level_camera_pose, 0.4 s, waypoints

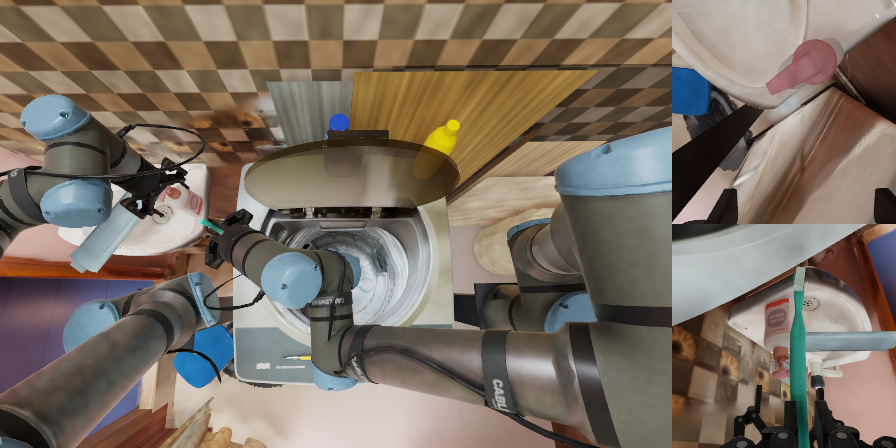R -261 579 126, -68 64 37, -49 -2 -87, 15. L -415 660 222, 1 100 -7, 57 5 82, 87. Camera 761, 1 97 24, 100 -1 0
R435645282432564537451498413015 L396665306501600493557505582087

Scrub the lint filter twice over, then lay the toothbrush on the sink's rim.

R435645282432564537451498413000 L417663290541585466559504581087
